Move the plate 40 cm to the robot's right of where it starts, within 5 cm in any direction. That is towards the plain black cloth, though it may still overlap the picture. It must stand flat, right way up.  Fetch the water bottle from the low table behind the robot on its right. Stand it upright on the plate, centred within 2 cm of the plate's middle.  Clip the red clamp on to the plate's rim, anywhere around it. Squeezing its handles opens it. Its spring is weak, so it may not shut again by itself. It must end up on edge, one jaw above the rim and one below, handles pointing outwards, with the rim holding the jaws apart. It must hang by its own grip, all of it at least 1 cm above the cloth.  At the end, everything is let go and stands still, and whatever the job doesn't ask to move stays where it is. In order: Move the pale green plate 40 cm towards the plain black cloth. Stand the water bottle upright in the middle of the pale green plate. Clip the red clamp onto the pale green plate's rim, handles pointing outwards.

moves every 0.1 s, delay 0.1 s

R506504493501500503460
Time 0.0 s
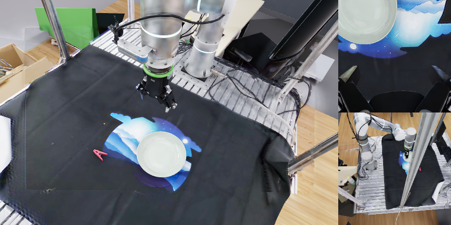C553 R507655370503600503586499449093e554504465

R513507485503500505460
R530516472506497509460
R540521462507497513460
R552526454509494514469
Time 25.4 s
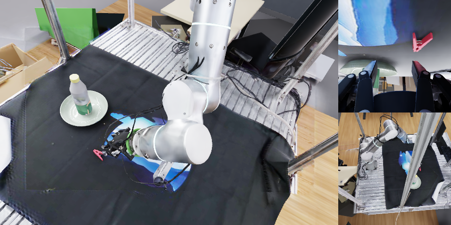C553 R463687346439571535549499587050e534538407

R490512476
R489516473
R492520483
R495522493
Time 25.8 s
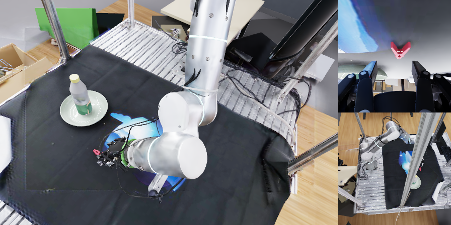C553 R460693338439571535549500587050e533544402

R497518500
R497513501
R498507500500499501460
R498503499499499501460
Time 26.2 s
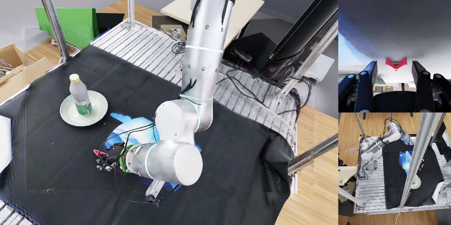C553 R459698338438571535549500587049e532548400

R499501501500500500460
R499500501500500500469
R499499500500500500486
R499500500500500500486
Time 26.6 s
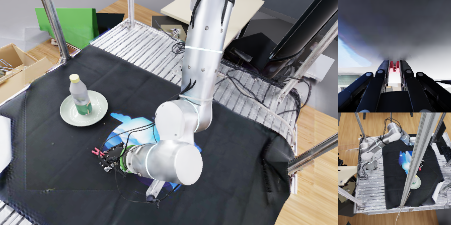C553 R459698338438571534549500587014e532548400

R499500500500500500486
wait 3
R499490501497503502490
R499480501493505503490
R496472503487510506490
R494468505481514508490
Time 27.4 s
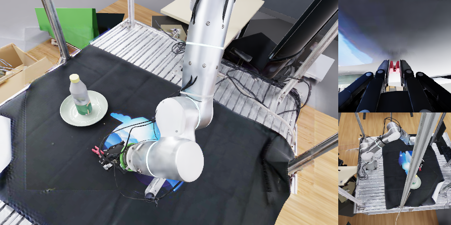C553 R459694338438572532556512582014e533544403

R490472509479516509490
R488476513479517510490
R487482516479517510490
R489486516478517510490
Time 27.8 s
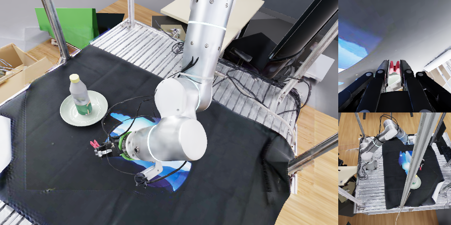C553 R456685340435572524570545555014e535535410

R489489517479517510490
R489490517479517509490
R490491515479517509490
R490490515479517510490
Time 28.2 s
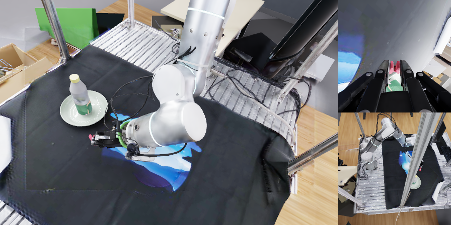C553 R452682344430569518572568514014e537530415

R491490514479517510490
R492491513479517510490
R491491513479517510490e512494502
R492491512479517510490
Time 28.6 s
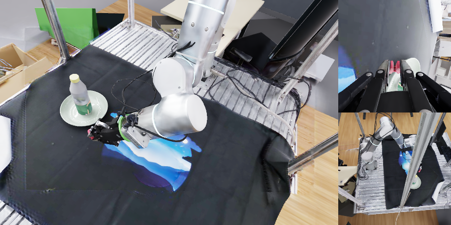C553 R448678348425564516558576470014e540527417

R490491514479517510490
R490493514479517510490
R488499519481515509490
R488504521484513508490
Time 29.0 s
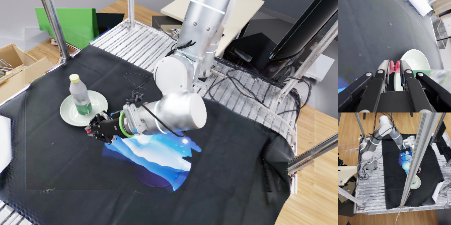C553 R444676353420558515535566434014e542526416

R490511522492508504490
R492516519498503502490
R496512512
R498506508
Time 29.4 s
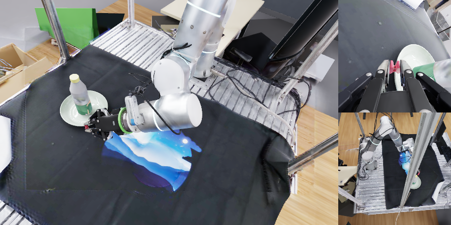C553 R442680359418555517527561426014e542527415

R499501502
hold
hold
R499504503
R498508506
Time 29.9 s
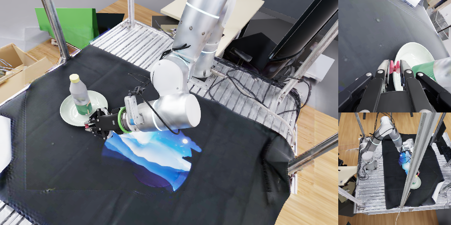C553 R441681359418555516527561426014e541528414

R497511510
R497512511
R497511510
R497510509
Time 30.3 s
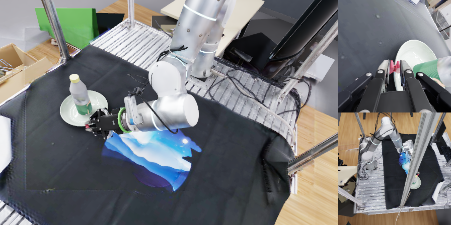C553 R441685362418555516527561426014e540529414

R498506507501500499515
R499503504501500499515
R499501502500500500515
R500500501500500500507
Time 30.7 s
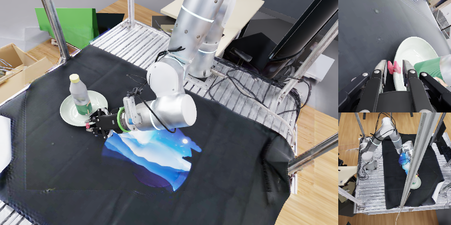C553 R440686364419556517527562426029e539530413

R498507506
R496513510
R494518516
R494519518
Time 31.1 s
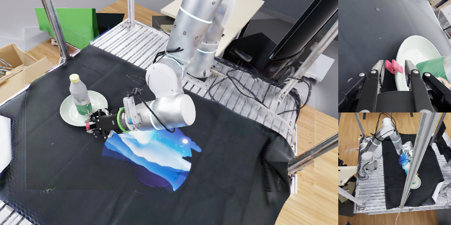C553 R439690366419556516528561426029e538531412

R494517517
R495516515
R496509510
R498504506
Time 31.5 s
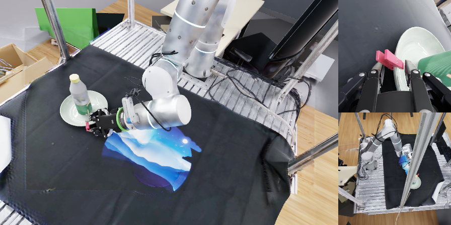C553 R437695371419556517527562426029e536534410

R499501501500500500471
R500501500500500500471
R500501501500500500472
R500501501500500500482
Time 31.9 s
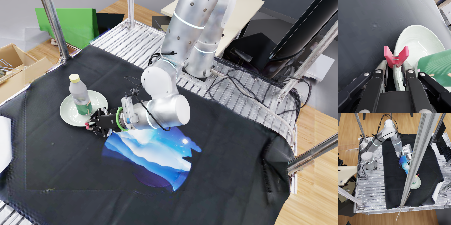C553 R437696371419556517527562426018e535534410

R500500501500500500482
R500500501500500500482
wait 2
R500500501500500500514
R500500501500500500512
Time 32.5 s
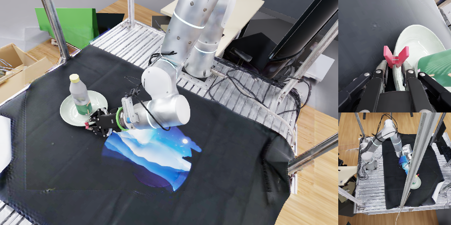C553 R437696371419556516527562426018e535534410

R500500501500500500512
R500500500500500500505
R507495499
R513491497
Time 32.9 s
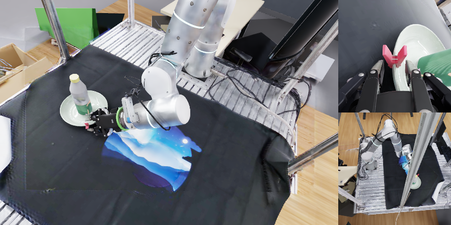C553 R438696372419556517527562426030e536533411

R519486494
R522483491
R526474490
R529465490
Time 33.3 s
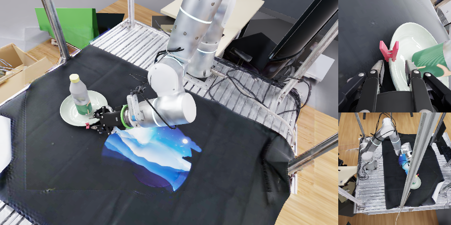C553 R444689372419555518526563427030e540528415

R532459487
R534457486
R528465487
R522475488
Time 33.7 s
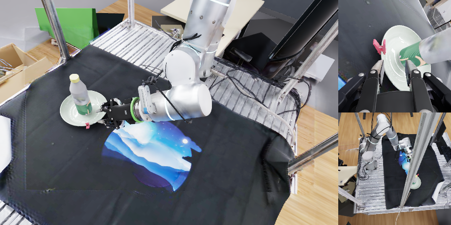C553 R453675369419556518527562426030e546521422

R513487493
R507495496
R504498498
R502499499
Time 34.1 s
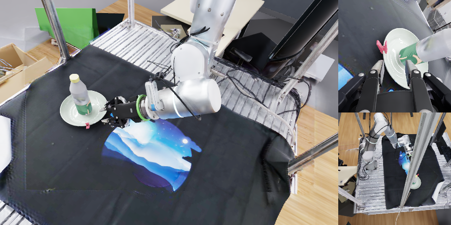C553 R456672368419556517527562426030e548518425

R502499498
R502499498
R502499498
R502499498
R502499498
R502499499
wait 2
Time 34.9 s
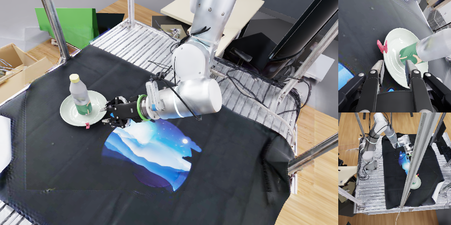C553 R457671367419556516527562426030e548518426

hold
hold
hold
hold
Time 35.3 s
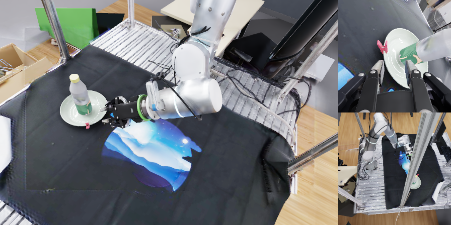C553 R457671367419556516527562426030e548518426

hold
hold
hold
hold
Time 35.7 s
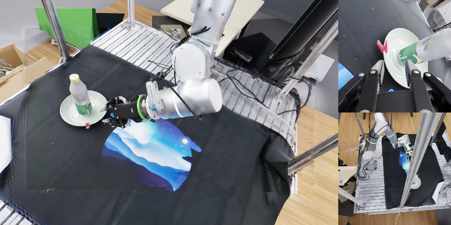C553 R457671367419556516527562426030e548518426

hold
hold
hold
hold
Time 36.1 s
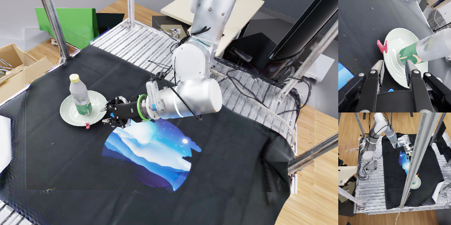C553 R457671367419556516527562426030e548518426

done
